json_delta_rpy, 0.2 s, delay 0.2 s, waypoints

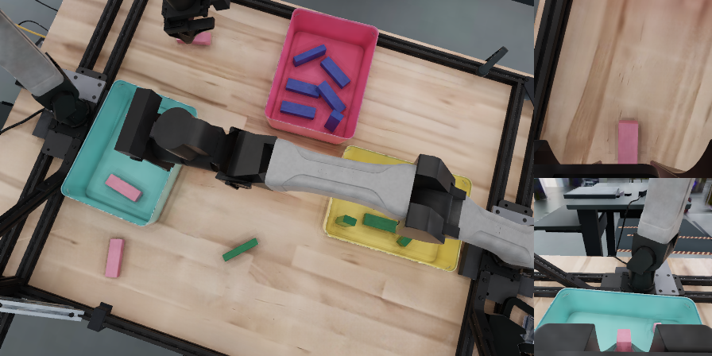R -33 270 110, -5 94 -33, 100 5 -1, 12. L 248 297 39, 9 -28 -96, -96 -27 -1, 53. Camera -119 1 710, 16 5 -99, 31 -95 0

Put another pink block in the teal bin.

{"right": {"position": {"x": 0.3, "y": 0.0, "z": -38.9}, "rotation": {"roll": -2.4, "pitch": 0.5, "yaw": -1.0}, "grip": 0.00}, "left": {"position": {"x": -5.7, "y": 0.4, "z": -17.3}, "rotation": {"roll": -0.2, "pitch": 0.9, "yaw": -0.7}}}
